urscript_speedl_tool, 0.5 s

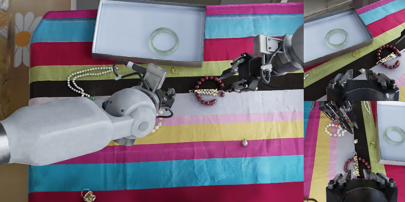R 175 1058 417, -53 85 2, 1 -2 100, 29. L 35 1065 412, 26 82 50, 88 0 -47, 30. Camera 1119, 0 94 33, 100 0 0

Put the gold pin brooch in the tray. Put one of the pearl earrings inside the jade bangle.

speedl(in_tool([0.000, 0.005, 0.003, 0.07, -0.04, -0.05]), a=5) # right
rq_move(174) # right
speedl(in_tool([-0.020, 0.018, -0.011, 0.00, 0.00, 0.00]), a=5) # left
rq_move(166) # left
